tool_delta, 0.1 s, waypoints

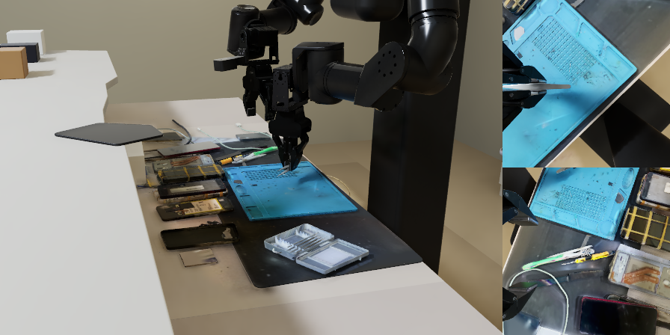R 24 358 1470, 2 100 -6, -53 7 85, 82. L 91 418 1258, 2 100 1, 85 -1 -52, 9. Camera 468, 0 32 95, 100 0 0

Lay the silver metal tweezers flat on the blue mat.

R481510512496498484470 L482509498501498517491
